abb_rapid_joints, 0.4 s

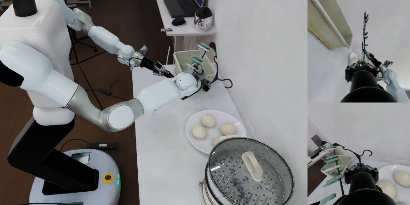R joints -9 80 -22 53 64 -30 1, 759 83 188, 64 59 -49, 47 -81 -35, 6. L joints 49 -33 15 -99 -123 -3 6, 567 156 189, 81 -53 -24, 3 -38 92, 13. Camera 357 -862 974, 8 72 -69, 99 -11 0
T_ROB_R: MoveAbsJ [-9.3,79.9,-21.8,53.4,64.1,-29.5,0.7], vmax, fine, tool0;
T_ROB_R: g_MoveTo 5.7;
T_ROB_L: MoveAbsJ [48.6,-33.1,15.3,-98.8,-123.1,-2.9,6.3], vmax, fine, tool0;
T_ROB_L: g_MoveTo 12.6;

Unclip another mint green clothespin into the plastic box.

T_ROB_R: g_MoveTo 0.0;
T_ROB_L: MoveAbsJ [44.5,-32.2,13.3,-90.1,-125.4,5.0,9.6], vmax, fine, tool0;
T_ROB_L: g_MoveTo 0.0;
